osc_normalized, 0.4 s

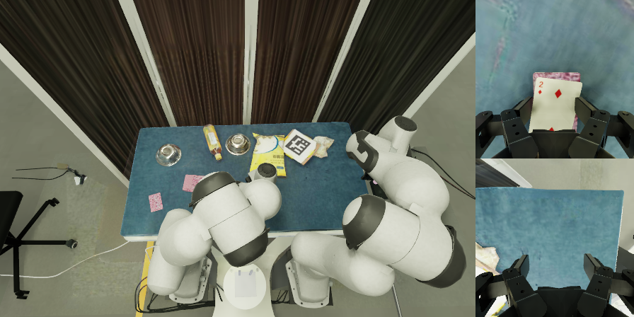R 366 -466 211, 1 0 -100, -100 -7 -1, 68. L 284 -55 12, -1 -1 -100, 48 -88 0, 54. Camera -133 39 1189, 48 2 -88, 3 -100 0

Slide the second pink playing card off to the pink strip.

[0.000, 0.000, 0.000, 0.000, 0.000, 0.000, -0.59, -0.005, 0.003, 0.083, 0.007, 0.011, 0.007, -0.08]
